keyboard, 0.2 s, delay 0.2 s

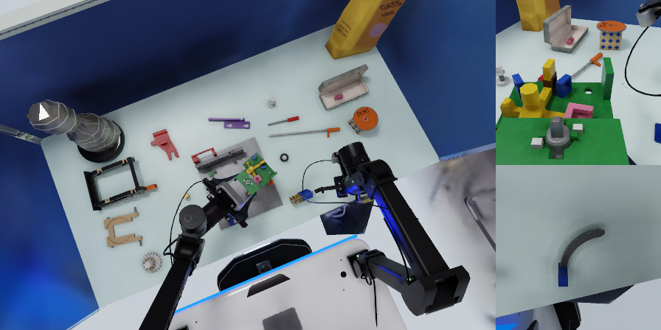R 296 888 65, 9 99 -5, 99 -8 14, 18. L -10 820 67, 72 27 64, 66 0 -75, 68. Camera 968, 0 99 15, 100 0 0

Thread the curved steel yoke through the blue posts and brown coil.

R> d2 f11 k1 q1 j1 L> x41
